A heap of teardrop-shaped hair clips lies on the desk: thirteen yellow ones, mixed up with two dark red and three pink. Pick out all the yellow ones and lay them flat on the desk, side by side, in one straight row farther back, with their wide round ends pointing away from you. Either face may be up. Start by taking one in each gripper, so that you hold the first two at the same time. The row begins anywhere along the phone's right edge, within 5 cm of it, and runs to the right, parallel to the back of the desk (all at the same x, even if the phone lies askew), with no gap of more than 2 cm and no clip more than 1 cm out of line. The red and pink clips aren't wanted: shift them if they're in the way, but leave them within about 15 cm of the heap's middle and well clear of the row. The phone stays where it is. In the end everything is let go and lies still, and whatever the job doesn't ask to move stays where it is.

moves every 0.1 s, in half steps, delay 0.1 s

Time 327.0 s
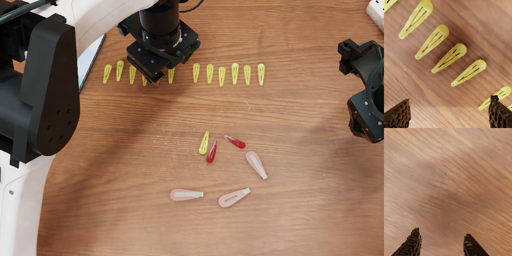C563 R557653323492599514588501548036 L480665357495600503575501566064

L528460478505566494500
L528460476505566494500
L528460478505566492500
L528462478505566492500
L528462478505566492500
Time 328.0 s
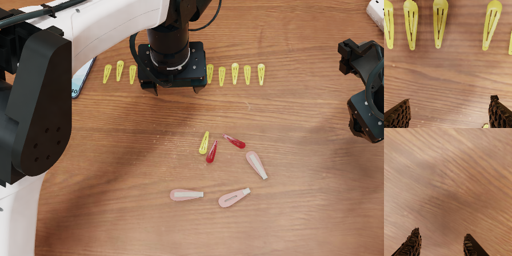C563 R557653323492599514588501548036 L485665346497600502600503499064

L530464473507566491500
L530464473507566489500
L528464474505566490500
L528464476505566492500
L530464475505566492500
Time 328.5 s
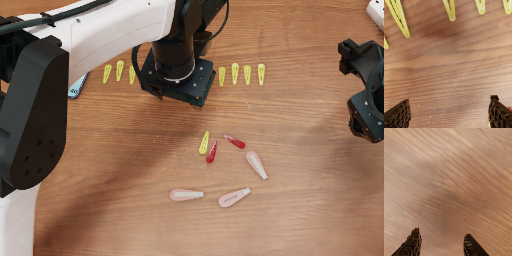C563 R557653323492599514588501548036 L487665341498600502593503463064

L530466475505568490500
L528466476505566490500
L528466476505566490500
L530466475507566489500
L530466475507566487500
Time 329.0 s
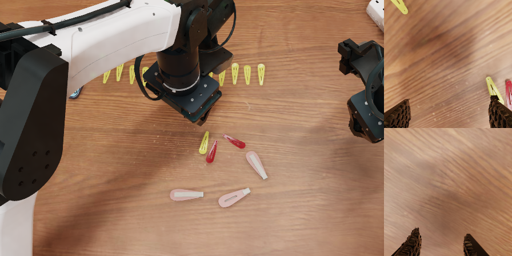C563 R557653323492599514588501548036 L489665336499600502573502431064

L528466474505566488500
L528466476505566490500
L528468478505566490500
L528468478505566488500
L526468478503566488500
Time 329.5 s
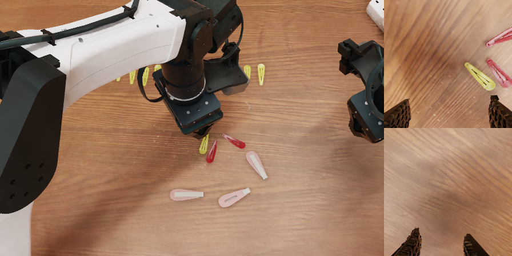C563 R557653323492599514588501548036 L490664332500600502543502410064

L526468478503566488500
L528468478505568488500
L526478480503564488500
L527486484503558486500
L525492484503550486500
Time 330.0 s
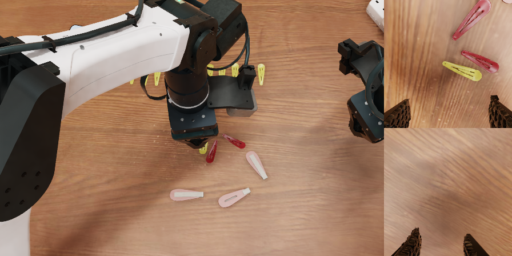C563 R557653323492599514588501548036 L492665329502600501509501400064

L521486486503536488500
L521486486501532490500
L523484490503530488500
L523490490501530488500
L521494486501532488500
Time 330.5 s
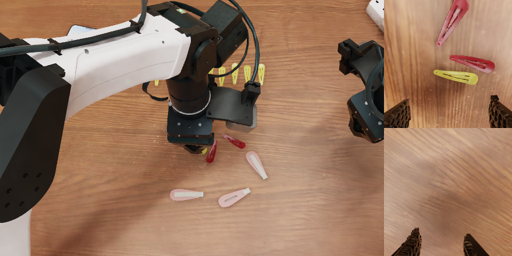C563 R557653323492599514588501548036 L492668328503600501492501400064

L521492488501530488500
L521490486499524490500
L521484490499516490500
L521482492499512490500
L519482492499508490500
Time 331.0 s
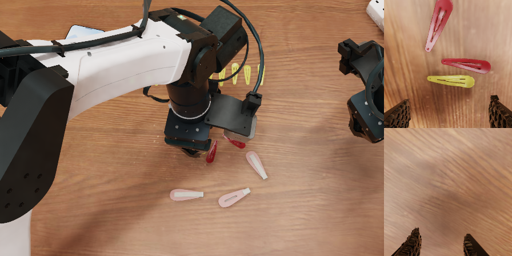C563 R557653323492599514588501548036 L492669327503600501482502402064

L519482492499508490500
L519482492499508490500
L518482495499506490500
L514484497501504492500
L508484501502502494500
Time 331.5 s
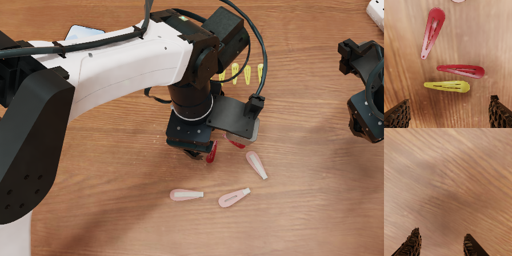C563 R557653323492599514588501548036 L494668326506600499479501402064

L506488502
L502494502
hold
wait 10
L509510507502500500493
L513520511502502500493
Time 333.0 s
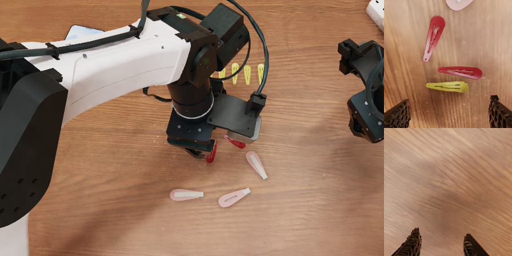C563 R557653323492599514588501548036 L494667326508600500479501402061

L515522513
L508530505498502504500
L502538502495502506500
L498546498493502509500
L498542498493502509500
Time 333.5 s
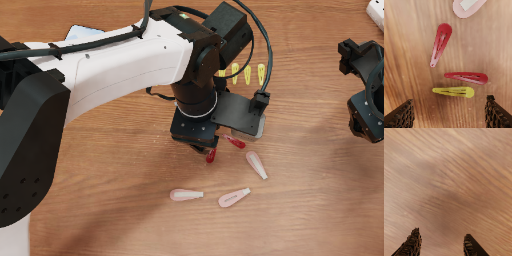C563 R557653323492599514588501548036 L496668327509600501478503403058

L498534500495502506500
L500530502496502504500
L500528500496502504500
L500528500496502504500
L498528500497502506500
L498524500496500504500
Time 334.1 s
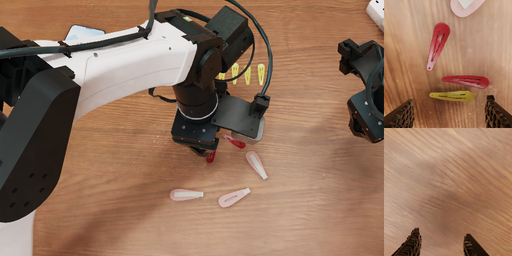C563 R557653323492599514588501548036 L496670327508600499477501403058

L498520500496500504500
L498516500
L498516498498500504500
L496512496
L496510496
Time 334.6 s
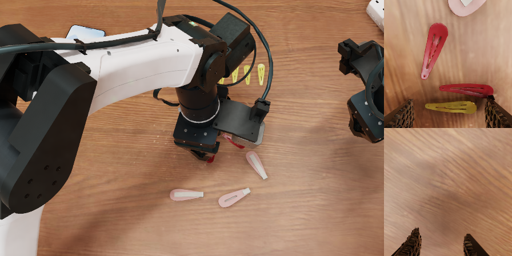C563 R557653323492599514588501548036 L496674326506600497477498403058

L496506498
L496504498
L496504498
L496504498
L496504498
L496504498
L498502498
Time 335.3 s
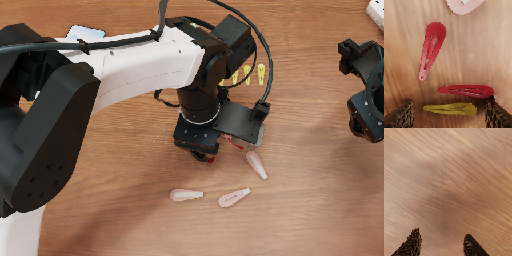C563 R557653323492599514588501548036 L496674326505600497477498403058

L498502498
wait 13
L498502498498500500479
L498502498498500500479
L500502498498500500490
L500502498498500500494
L500502498498500500494
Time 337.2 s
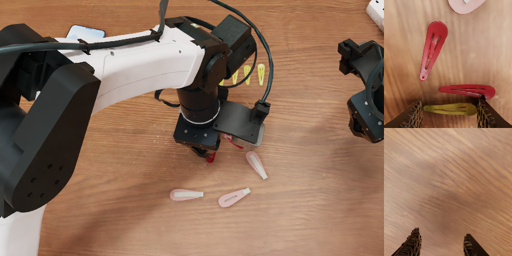C563 R557653323492599514588501548036 L496674327505600497477499403044

L500502498498500500494
L504480506504500496490
L509458511509500491490
L509434511513500487504
L509410513517500485500
L509414511517500485500
L509436509513500487490
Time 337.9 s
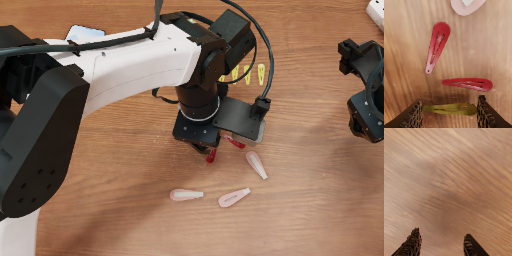C563 R557653323492599514588501548036 L496668328508600502477504403044

L504460506507500491490
L502470502503500494504
L502470502505500494500
L504470504505500494500
L502472504503500494500
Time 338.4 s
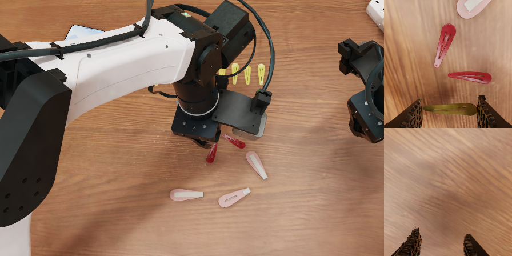C563 R557653323492599514588501548036 L497666328510599503477506403044

L502480502
L502490500
L504496500500500498490
L504496498
L502498500500500498504
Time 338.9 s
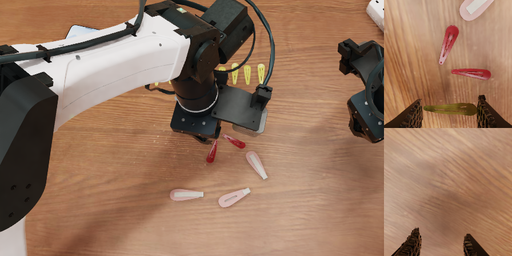C563 R557653323492599514588501548036 L497663328511599505477507403044

L500492504500484498500
L498486506498466500500
L499482510498452500500
L500478520502444500500
L502480528504442500500
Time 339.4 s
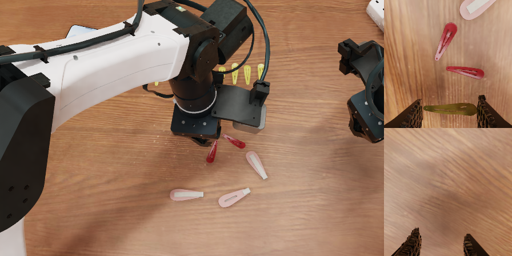C563 R557653323492599514588501548036 L496662327510599503493504400044

L498484530504440502500
L497488534504438502500
L493494537504436504500
L491498537504436504500
L487502537502436506490
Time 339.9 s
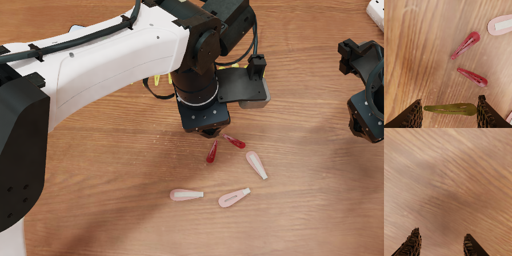C563 R557653323492599514588501548036 L497659330510599506527503404044

L485508537500436506504
L485512539500434506500
L483518540500434506500
L483524538499434508490
L483524538497436508490
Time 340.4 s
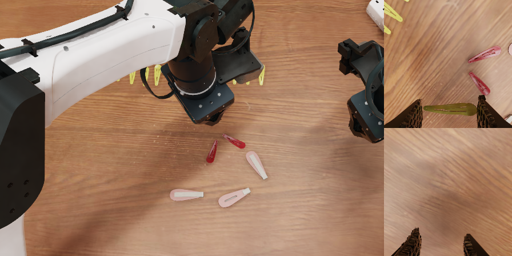C563 R557653323492599514588501548036 L496657333508599508560502420044

L483524540499436508504
L481524542499436508500
L481524542499436508500
L481524542498436506490
L481524540498436506504
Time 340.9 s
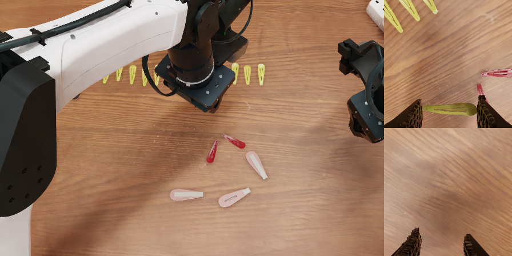C563 R557653323492599514588501548036 L495657338505600508584500446044

L481524540498436506500
L481526540499436508500
L479526540499436508490
L479526540499436508490
L479526540499436508504
